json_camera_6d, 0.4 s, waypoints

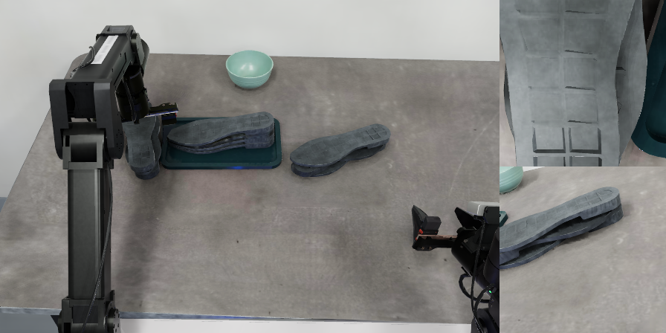R 330 82 889, -25 -50 83, 94 7 32, 88. L -232 -52 1091, 1 69 72, 98 -16 14, 86. Camera 822, 0 -68 -73
{"right": {"position": [0.330, 0.082, 0.889], "rotation": [0.221, -0.861, -0.458, 0.944, 0.070, 0.324], "gripper": 0.088}, "left": {"position": [-0.232, -0.052, 1.091], "rotation": [-0.212, -0.704, 0.678, 0.977, -0.159, 0.141], "gripper": 0.086}}

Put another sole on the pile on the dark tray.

{"right": {"position": [0.330, 0.082, 0.888], "rotation": [0.222, -0.861, -0.458, 0.944, 0.071, 0.324], "gripper": 0.088}, "left": {"position": [-0.236, -0.040, 1.109], "rotation": [-0.195, -0.713, 0.674, 0.981, -0.147, 0.128], "gripper": 0.088}}
